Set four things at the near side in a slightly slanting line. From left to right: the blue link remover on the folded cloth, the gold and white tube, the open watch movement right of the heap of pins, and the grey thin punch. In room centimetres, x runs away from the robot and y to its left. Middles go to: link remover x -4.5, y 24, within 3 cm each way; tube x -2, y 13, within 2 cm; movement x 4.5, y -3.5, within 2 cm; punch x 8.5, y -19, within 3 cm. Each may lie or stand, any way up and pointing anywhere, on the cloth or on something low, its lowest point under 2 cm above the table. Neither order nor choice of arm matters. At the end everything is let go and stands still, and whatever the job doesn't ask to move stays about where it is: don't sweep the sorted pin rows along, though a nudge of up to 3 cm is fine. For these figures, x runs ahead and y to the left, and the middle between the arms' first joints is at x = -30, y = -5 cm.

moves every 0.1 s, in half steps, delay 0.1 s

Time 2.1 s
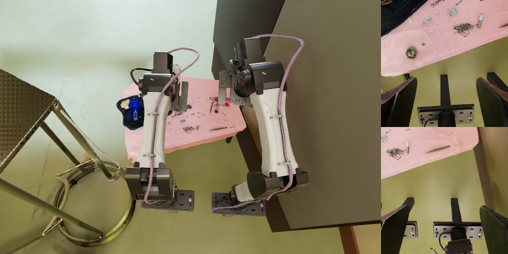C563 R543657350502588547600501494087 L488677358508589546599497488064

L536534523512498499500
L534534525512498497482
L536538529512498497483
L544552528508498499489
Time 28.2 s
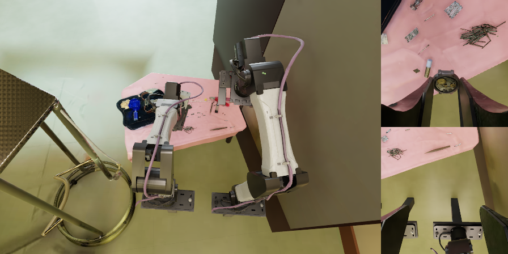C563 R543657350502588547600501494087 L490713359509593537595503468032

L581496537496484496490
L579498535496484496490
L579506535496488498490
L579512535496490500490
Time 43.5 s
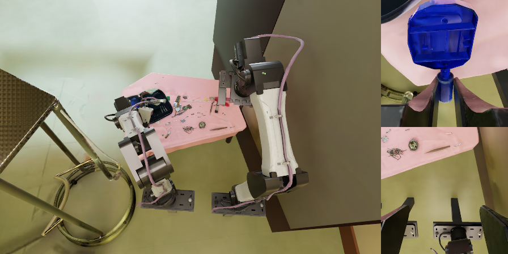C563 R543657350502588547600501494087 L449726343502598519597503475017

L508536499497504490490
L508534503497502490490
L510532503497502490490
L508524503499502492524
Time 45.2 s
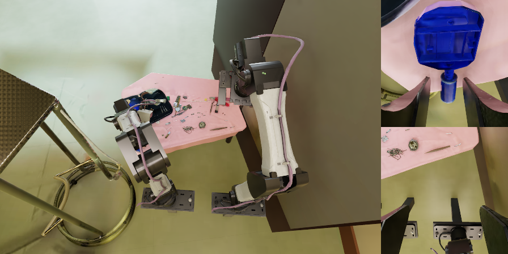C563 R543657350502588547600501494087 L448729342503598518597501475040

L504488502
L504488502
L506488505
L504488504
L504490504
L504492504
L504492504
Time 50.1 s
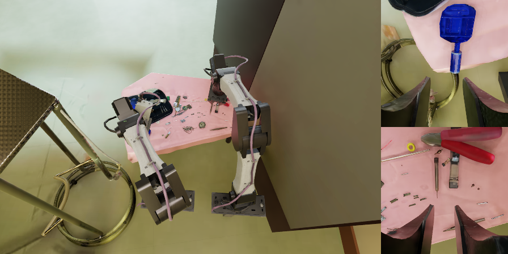C563 R533714387504594535598504479025 L449707343489589544595522480040

R488520521500502502500 L496508502
R486514523500502502500 L495504506
R486516523 L495502506
R488516519 L495502506
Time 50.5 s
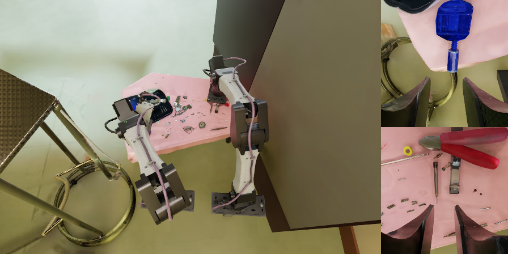C563 R533717389504594533598503478025 L450708342490590543596521479040

R489514511 L495500508
R489508511 L495500508
R489506511 L495500508
R489506511 L493500507
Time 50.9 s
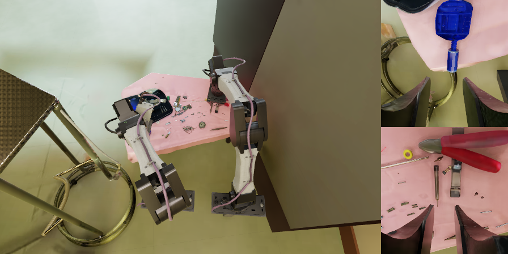C563 R533718389504594533598503478025 L450708342490590543596521479040

R489506511 L493500507
R491504511 L493500507
R493502507 L495500508
R497498506 L495500508
R498498502 L495500508
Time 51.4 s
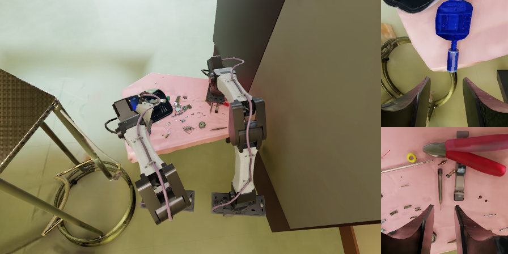C563 R532719390504594533597504478025 L450708342490590543596521479040

L495500508
L495500508
L495502506
L496502504
L496502504
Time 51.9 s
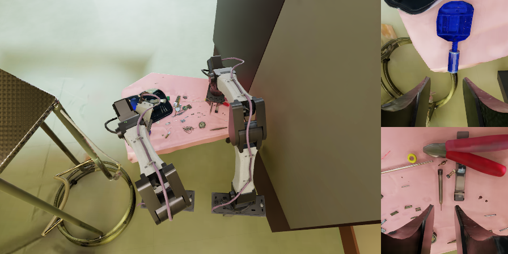C563 R532719390504594533597504478025 L450708342489589544596521480040

L497500506
L497500506
L497500506
L495500506
L497500506
L497500506
L497500506
L496500504
L496500504
L496500504
L498500504
R492512501496498500500 L498502504
R482524502494496499500 L498502504
R480538502492494497500 L498502504
R482548494488496497500
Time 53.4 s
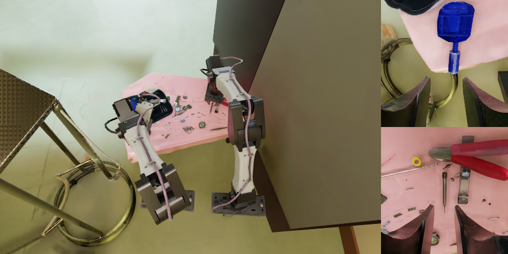C563 R530720392503594533598504479025 L449708343489589544595522480040

R493542493490498497500
R500532496492500499500
R504522498
R504522498494500499500
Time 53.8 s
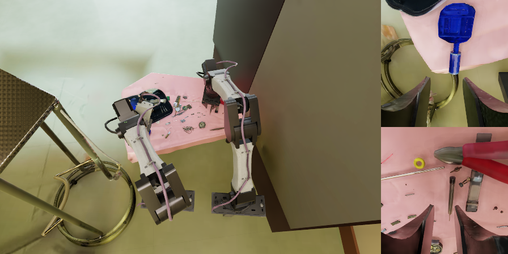C563 R528726391504596529598502480025 L449708343489589545595522480040

R505524494494500497500
R507528491492500497500
R507528487490500497500
R507530485490500497500
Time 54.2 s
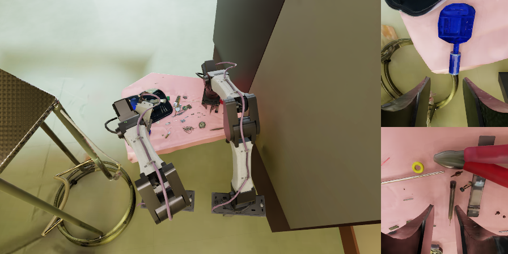C563 R528728391504596528598501480025 L449708343489589544595522480040

R507532487490500497500
R507536487488500497500
R505536486488500497475
R507536485488500497475
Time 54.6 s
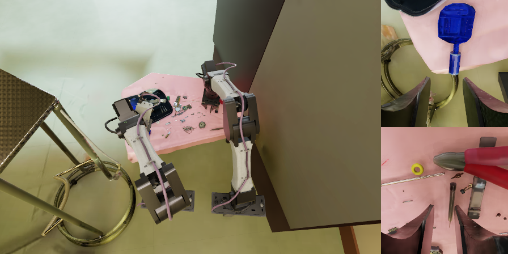C563 R528729392505596527598501480012 L449708343489589544595522480040

R508536481488500497488
R506536478488500499495
R506534478488500499495
R506536478488500499495
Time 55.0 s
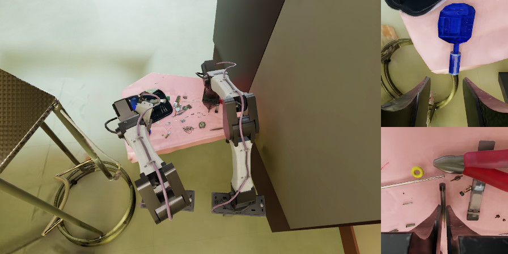C563 R528729392505596528598501480006 L449708343489589544595522480040

R505516484494500499495
R503496490498500502495
R503472490504500502495
R503448490510500503495
R503418490516500505495
R503390490524500506495
R503406492520500506495
R505440488512500503495
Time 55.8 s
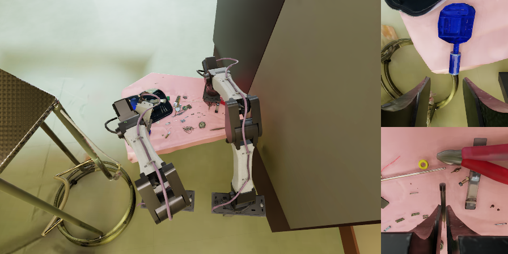C563 R528720393503594534598504480005 L449708343489589544595522480040

R505478484
R506496482
R506498482
R506498482
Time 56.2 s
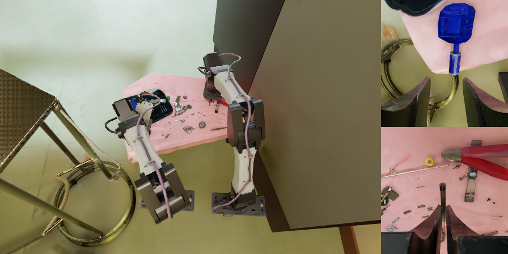C563 R528715393503592538598505481005 L449708343489589544595522480040

R505494486
R503488490
R503488492
R503488492
R503488490
R503488492
R503488490
R503488490
R503488492
R503488490
R503488492
R503488492
R503488492
R503488492
R503488490
R503488492
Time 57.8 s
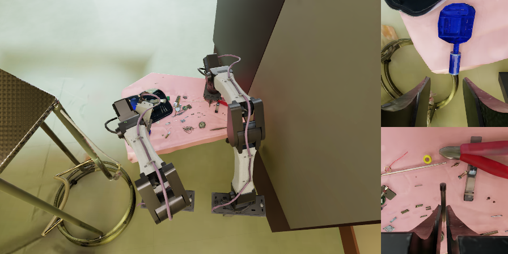C563 R528716392503593537598505481005 L449708343489589544595522480040

R503488494
R502490496
R502490496
R507484493504494498495
R511478491506488497495
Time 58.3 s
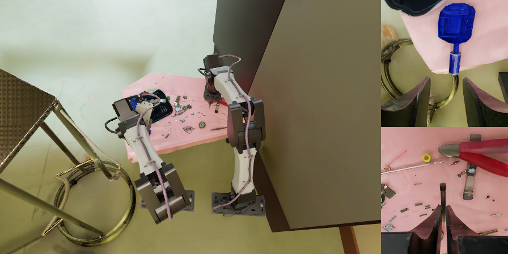C563 R528716391503593537598505481005 L449708343489589544595522480040

R531476485509476491495
R552476483511464485495
R570488476510458481495
R585498475508458477495
